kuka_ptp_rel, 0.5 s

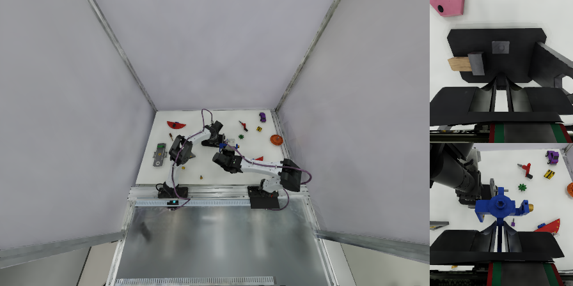R joints 66 82 53 -29 58 53, 241 -73 155, 89 -8 -45, -8 -100 0, 16. L joints -38 126 97 -41 -11 -28, 382 25 34, 39 -6 -92, -15 -99 0, 18. Camera -146 2 970, 49 1 -87, -1 -100 -2

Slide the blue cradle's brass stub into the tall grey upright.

R: GRIP(0.0)
L: PTP_REL {A1 -0.09, A2 0.26, A3 0.50, A4 -0.55, A5 -0.10, A6 -0.39}
L: GRIP(0.0)
